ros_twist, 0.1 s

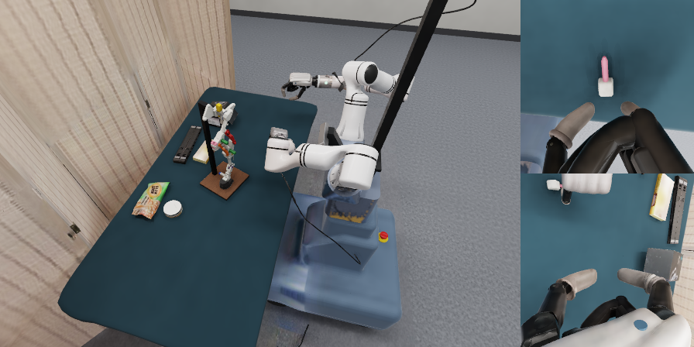R 284 -375 238, 48 30 -82, 84 9 53, 23, tips 14 95 118, 4 119 150, -8 77 94, -25 82 78, -43 76 77. L 274 -217 51, -34 -6 -94, 15 -99 1, 27, tips 19 95 117, 44 119 142, 34 76 79, 51 74 70, 61 81 51. Camera 133 785 1053, 15 -63 -76, -97 -24 0

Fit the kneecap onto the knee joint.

right_twist: {linear: {x: 0.000, y: 0.000, z: 0.000}, angular: {x: 0.00, y: 0.00, z: 0.00}}
right_gripper: {position: 0.031}
right_thumb: {thumb_x: 0.000, thumb_y: 0.000, thumb_z: 0.000}
right_index: {index_x: 0.000, index_y: 0.000, index_z: 0.000}
right_middle: {middle_x: 0.000, middle_y: 0.000, middle_z: 0.000}
right_ring: {ring_x: 0.000, ring_y: 0.000, ring_z: 0.000}
right_little: {little_x: 0.000, little_y: 0.000, little_z: 0.000}
left_twist: {linear: {x: 0.000, y: 0.005, z: -0.006}, angular: {x: 0.00, y: 0.00, z: 0.00}}
left_gripper: {position: 0.034}
left_thumb: {thumb_x: 0.000, thumb_y: 0.000, thumb_z: 0.000}
left_index: {index_x: 0.000, index_y: 0.000, index_z: 0.000}
left_middle: {middle_x: 0.000, middle_y: 0.000, middle_z: 0.000}
left_ring: {ring_x: 0.000, ring_y: 0.000, ring_z: 0.000}
left_little: {little_x: 0.000, little_y: 0.000, little_z: 0.000}
